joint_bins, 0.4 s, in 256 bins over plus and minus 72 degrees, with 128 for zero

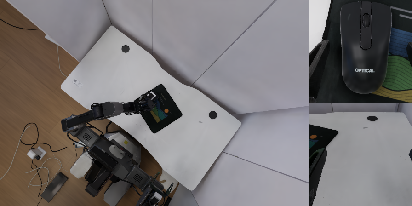R joints 0 2 0 -2 1 -1, 132 -326 233, 99 3 -12, 3 -100 0, 92. L joints -38 140 -88 -3 22 -23, 460 44 38, 62 -7 -78, -11 -99 1, 84. Camera 345 -74 1369, 8 6 -99, 63 -78 0

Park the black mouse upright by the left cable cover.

128 128 128 128 128 128 255 128 130 129 125 128 129 78
